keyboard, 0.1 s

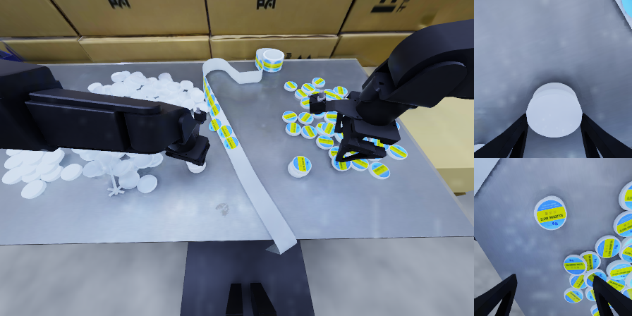R 227 277 190, -1 100 0, 27 0 96, 77. L -131 390 211, 0 100 1, 95 0 -32, 52. Base. Camera 428, -1 87 49, 100 1 0

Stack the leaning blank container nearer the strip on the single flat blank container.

L> d1 f2 s2 x20
